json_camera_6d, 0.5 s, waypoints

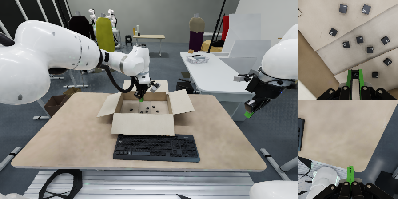R 446 67 514, -2 79 61, 94 -20 28, 0. L -54 -1 790, -2 79 62, -46 54 -71, 14. Camera 574, 2 -79 -61
{"right": {"position": [0.446, 0.067, 0.514], "rotation": [-0.342, -0.580, 0.739, 0.940, -0.198, 0.279], "gripper": 0.000}, "left": {"position": [-0.054, -0.001, 0.790], "rotation": [0.889, 0.296, -0.349, -0.457, 0.542, -0.705], "gripper": 0.014}}

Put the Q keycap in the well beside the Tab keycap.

{"right": {"position": [0.446, 0.067, 0.514], "rotation": [-0.342, -0.581, 0.739, 0.939, -0.197, 0.280], "gripper": 0.000}, "left": {"position": [-0.063, 0.006, 0.756], "rotation": [0.995, 0.078, -0.069, -0.102, 0.615, -0.782], "gripper": 0.000}}
